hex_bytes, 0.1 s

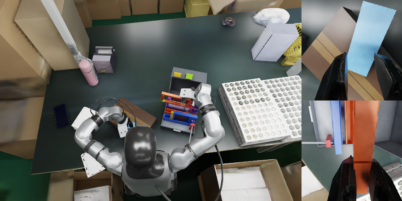R 210 863 453, -5 98 18, 24 -16 96, 14. L -145 985 351, 28 95 -13, -95 24 -21, 33. Camera 1120, -2 88 47, 100 2 0

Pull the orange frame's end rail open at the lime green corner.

82D8057C47EE8147F6FFF8087FB7F482E8187E09AB
